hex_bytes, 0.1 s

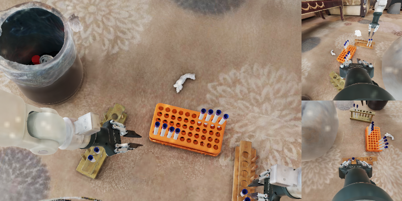R 278 1064 167, -33 94 7, 19 0 98, 24. L -32 1007 293, 70 71 12, 16 1 -99, 24. Camera 1212, 0 92 38, 100 0 0

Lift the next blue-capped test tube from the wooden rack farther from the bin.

7F7803829800800800BF3800800800800800800C02
